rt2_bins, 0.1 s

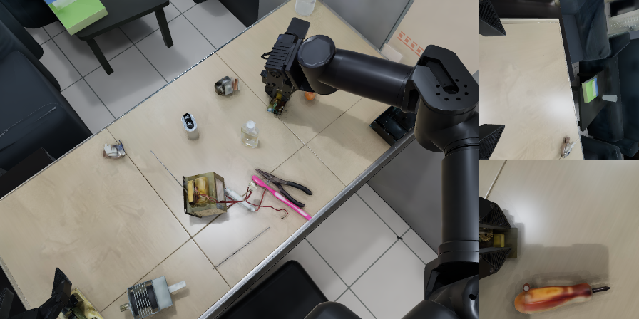R 554 -396 19, 8 -15 -99, -87 -50 0, 24. L 475 348 113, 78 -19 -60, -24 -97 0, 103. Camera 212 -8 904, 26 -19 -95, -59 -81 0

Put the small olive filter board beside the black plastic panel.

0 127 127 128 128 128 128 255 128 128 128 128 128 128 0
